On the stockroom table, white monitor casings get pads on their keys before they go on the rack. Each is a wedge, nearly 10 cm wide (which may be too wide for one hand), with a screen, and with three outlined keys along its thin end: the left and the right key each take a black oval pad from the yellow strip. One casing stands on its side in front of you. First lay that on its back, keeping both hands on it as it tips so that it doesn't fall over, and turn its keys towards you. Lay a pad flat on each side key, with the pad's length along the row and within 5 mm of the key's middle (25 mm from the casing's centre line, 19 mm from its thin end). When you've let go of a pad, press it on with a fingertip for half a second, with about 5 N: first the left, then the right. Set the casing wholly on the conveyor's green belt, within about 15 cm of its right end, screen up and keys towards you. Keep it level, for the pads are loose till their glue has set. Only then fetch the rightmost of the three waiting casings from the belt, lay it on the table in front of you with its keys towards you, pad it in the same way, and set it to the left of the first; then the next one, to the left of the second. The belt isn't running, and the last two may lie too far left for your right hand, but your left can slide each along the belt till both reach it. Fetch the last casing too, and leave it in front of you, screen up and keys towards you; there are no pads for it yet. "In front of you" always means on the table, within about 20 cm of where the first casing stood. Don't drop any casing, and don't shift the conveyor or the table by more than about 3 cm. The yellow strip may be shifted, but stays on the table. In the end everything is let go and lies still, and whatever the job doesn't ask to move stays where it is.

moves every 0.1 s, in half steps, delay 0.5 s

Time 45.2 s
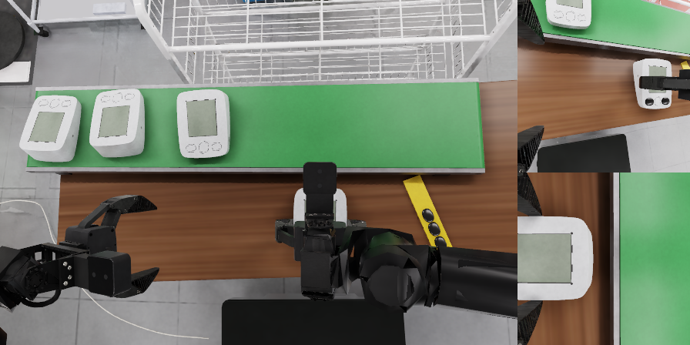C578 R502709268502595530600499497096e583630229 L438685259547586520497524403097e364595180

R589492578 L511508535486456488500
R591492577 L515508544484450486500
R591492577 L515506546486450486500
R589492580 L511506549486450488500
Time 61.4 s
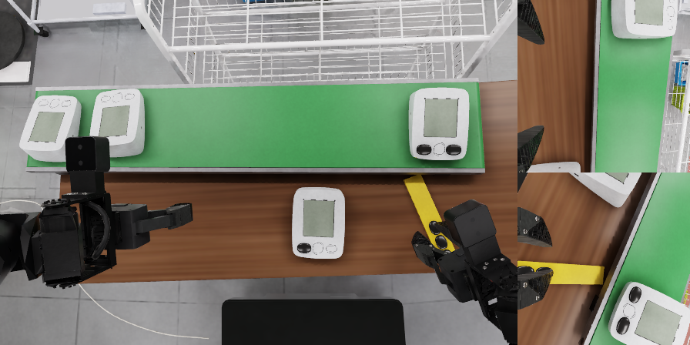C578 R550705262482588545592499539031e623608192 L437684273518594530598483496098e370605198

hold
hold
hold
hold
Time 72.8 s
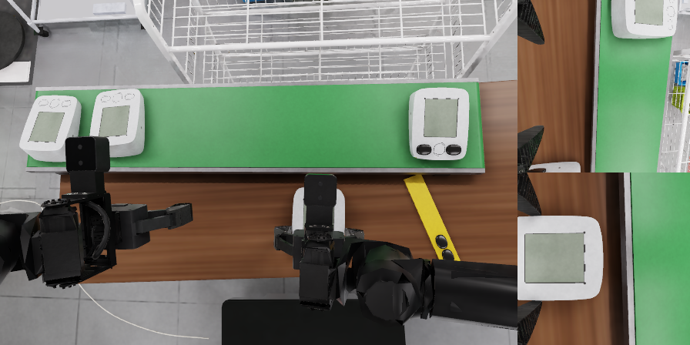C578 R501715265502595531600500494098e582634227 L437684273518594530598483496098e370605198

R498478502500500502489
R502456502500500502489
R509436509
R514436524e519452519
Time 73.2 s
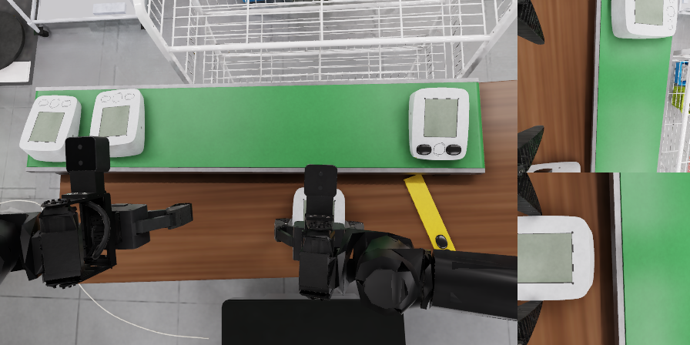C578 R501714268502595531600500494096e581631229 L437684273518594530598483496098e370605198

R520446537e520444523
R535464572
R542480589
R553488607504500499490
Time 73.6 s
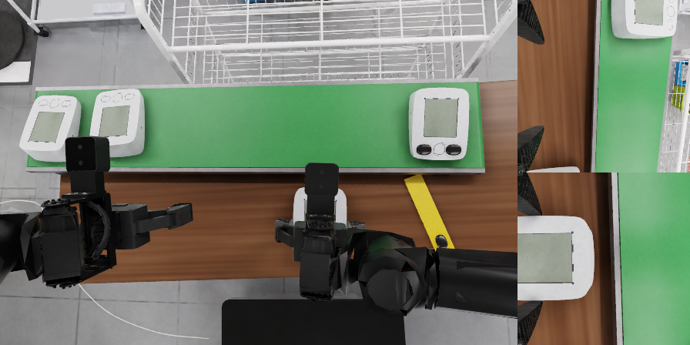C578 R502709267502595530600500494096e583628230 L437684273518594530598483496098e370605198

R553490611
R555492611
R555492611
R545494598
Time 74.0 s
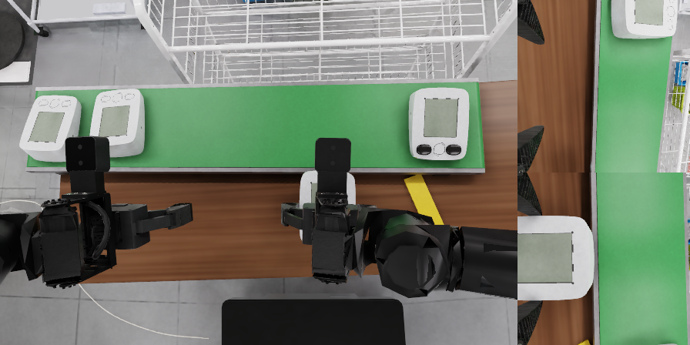C578 R506701276501595530600501495096e586619234 L437684273518594530598483496098e370605198

R539496587502500500490
R525508557
R518516536
R506522513 L456506531497498507500
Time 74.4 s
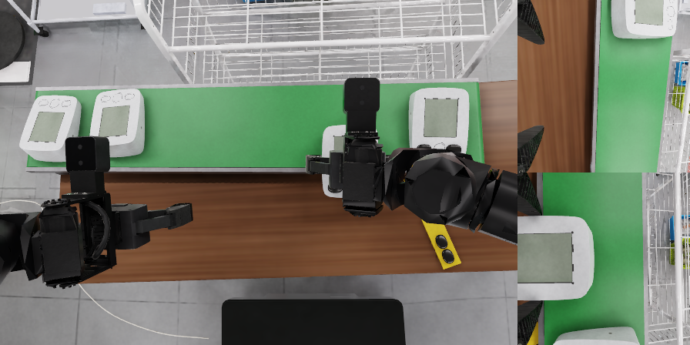C578 R517700296501595531600501496096e586613236 L437684273518594530598483496098e370605198

R503522506 L412510562492494513500
R498516500 L389514580491490518500
R498510500e495514497 L390522577491490518500
R498504502e497512496 L396534572490490516500
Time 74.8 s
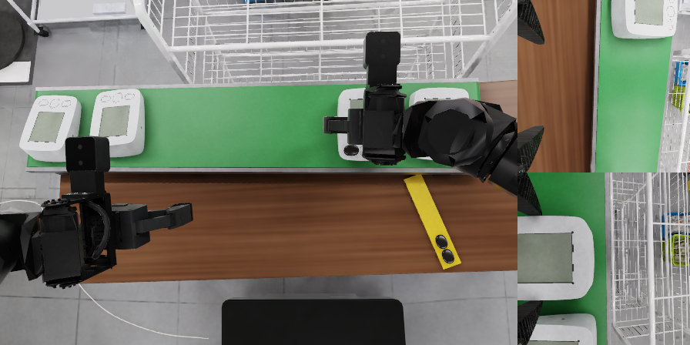C578 R523701311501595532600501496096e582610239 L437684273518594530598483496098e370605199

L403540567492492513500
R498500500500500500514 L442540543495494507500
L477536522
L495524507
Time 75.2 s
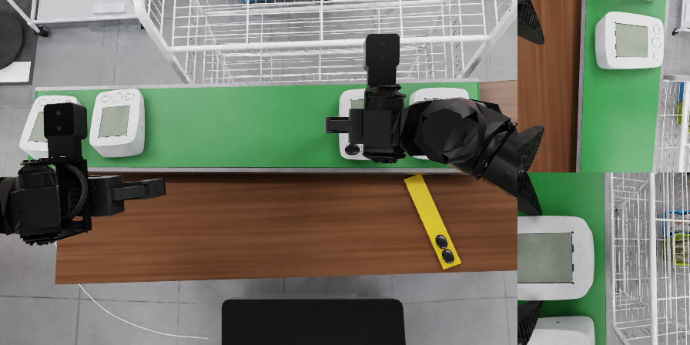C578 R524705312501595531600500496096e580611240 L421687285508596525600492499098e374606206

L497510496e504512501
L499502496
L500502498
hold
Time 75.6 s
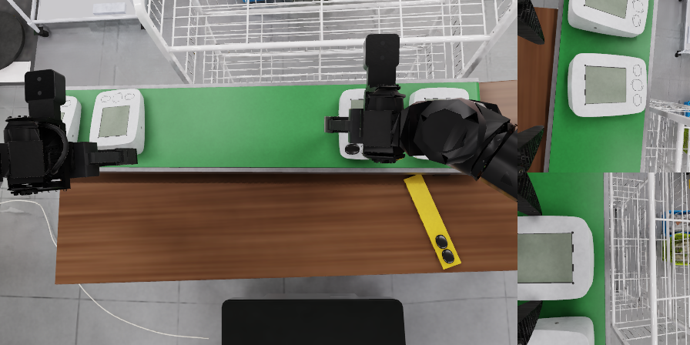C578 R524705312501595532600500496096e580613239 L406694297500598522600500504098e380608216

hold
hold
hold
R500492500 L500514512
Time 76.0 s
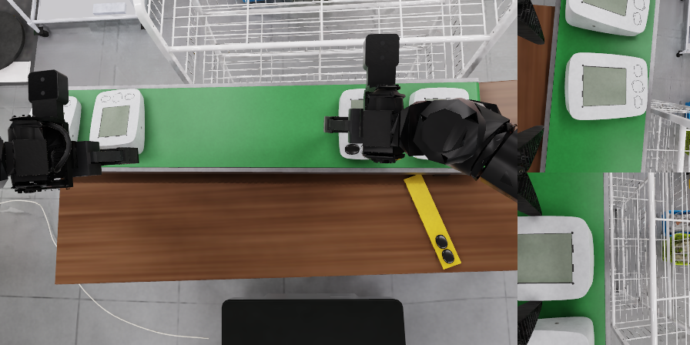C578 R524705312501595532600500496097e580613239 L406696297500598521600499504098e381610217

R500484498 L500526526
R500478498 L503528530
R504474499 L498526529498500502500
R504462497 L498518529
R505450495 L500512528
R503452495 L496508529
R504462497 L496506529
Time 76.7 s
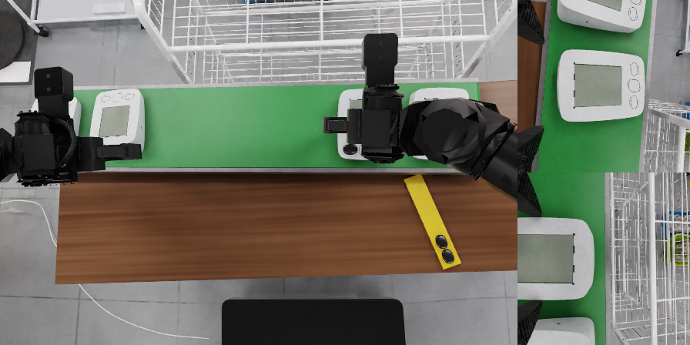C578 R523704312501595531600500496097e581612239 L406700300500598521600499504098e384611220

R506480497 L497506537
R506492501 L497506545
R506498501 L496504539
R506500501 L495502531
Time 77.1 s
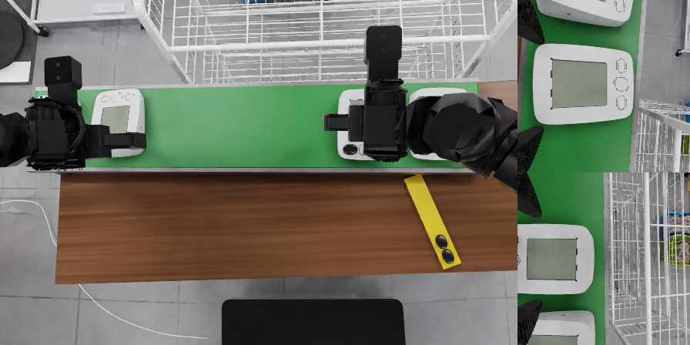C578 R523696310501595531600500496097e583610239 L406704306499598520600500504098e391611226

R506500501 L494500515
R506500501 L497498505
R504500501
hold
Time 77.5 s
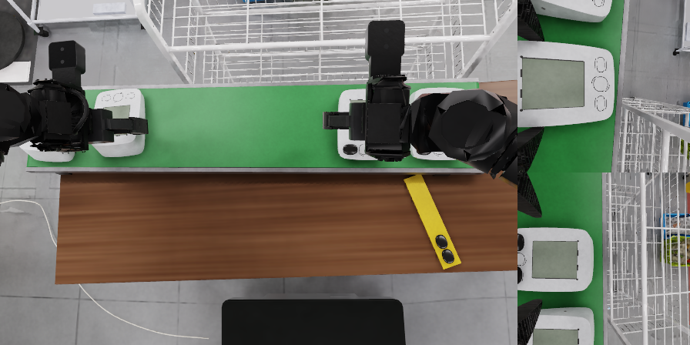C578 R523692310501595532600501496097e584608239 L406706314499598520600500503098e399610233

hold
hold
hold
R530500455504492501472 L500500500500500500487
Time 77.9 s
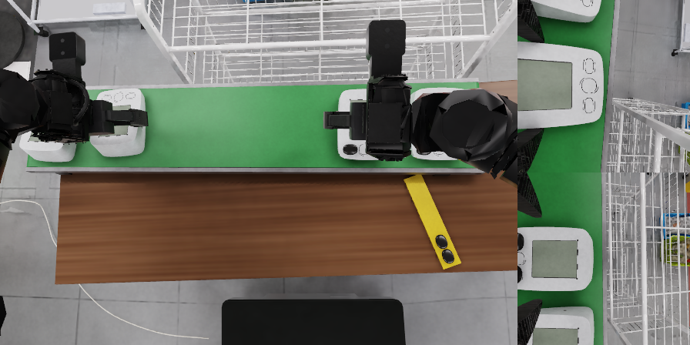C578 R523692310501595532600501496097e585608239 L405706316499598520600500504098e403609236

R557502408508482501472 L500500500500500500487
R567510385509478503460 L507484493500504500489
R557512380509476503460 L516468485500508500490
R559520384507478503463 L546470469502534500490
R554528387507478503475 L572484453502560498490
R556540390506480501487e565498393 L586494440500572498490
